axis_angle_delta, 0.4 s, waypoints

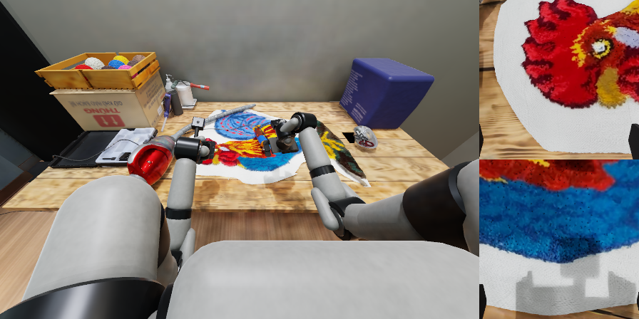R 586 -102 142, 41 10 -91, 22 -97 0, 89. L 564 230 189, 76 13 -64, 0 -98 -19, 89. Base. Camera 66 59 627, 70 0 -71, 0 -100 0

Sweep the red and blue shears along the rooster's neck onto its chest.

right position: 0.0 0.0 0.0; rotation: 0.57 0.34 0.75 0.7; gripper: 8.9
left position: 0.0 0.1 0.0; rotation: 0.64 -0.30 0.71 1.0
base: 1.9 0.3 0.0
